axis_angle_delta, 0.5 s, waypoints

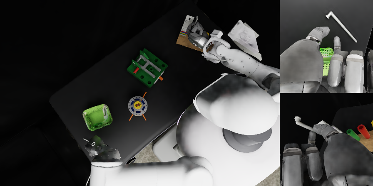R 519 -322 256, 78 -62 -6, -62 -79 1, 3, tips -37 -90 190, -36 -99 190, -22 -78 94, -2 -80 88, 17 -86 79. L 306 498 52, -10 18 -98, 87 48 0, 21, tips -50 81 189, -49 111 190, -27 82 91, -7 83 86, 12 89 76. Camera 222 258 1208, 16 -11 -98, -59 -81 -1

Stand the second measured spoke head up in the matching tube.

right position: 1.7 -4.2 -0.2; rotation: 0.11 0.04 0.99 12.8; gripper: 0.0
left position: 0.0 0.0 0.1; gripper: 2.3; thumb: 0.1 0.1 0.0; index: 0.1 -0.1 -0.1
